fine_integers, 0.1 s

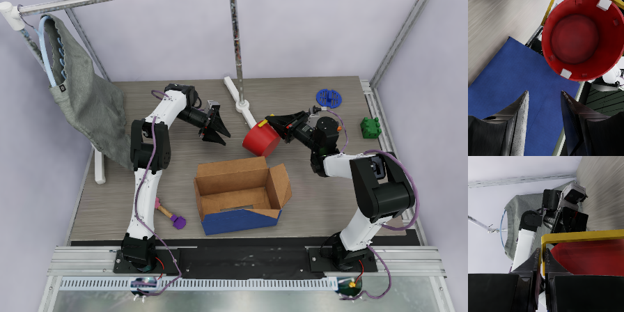R 404 -94 196, 73 68 -3, -8 4 -100, 4. L 383 57 128, -27 -89 -36, 30 -43 85, 35. Camera -175 17 950, 51 1 -86, -1 -100 -2
40446,-9381,19643,-14689,7183,-5715,439,38271,5719,12769,19662,1263,-4749,3484

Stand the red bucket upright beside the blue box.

39859,-8292,20764,-13368,6495,-6330,0,38133,4832,11983,19544,1732,-5085,3556
